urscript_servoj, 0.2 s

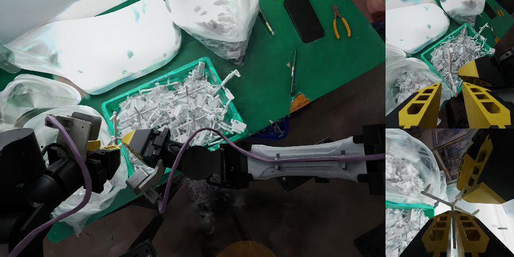R joints 62 93 49 37 17 -70, 271 92 226, 71 70 -11, 29 -15 95, 4. L joints -23 78 83 -64 20 12, 274 134 256, 31 -50 -80, -68 -71 18, 35. Camera 152 0 749, 15 -8 -99, -48 -88 0
servoj([1.0826, 1.6211, 0.8601, 0.6428, 0.3038, -1.2205]) # right
rq_move(243) # right
servoj([-0.3942, 1.3572, 1.4439, -1.1152, 0.3506, 0.2109]) # left
rq_move(160) # left

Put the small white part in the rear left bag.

rq_move(255) # right
servoj([-0.3967, 1.3588, 1.4500, -1.1111, 0.3615, 0.2161]) # left
rq_move(158) # left
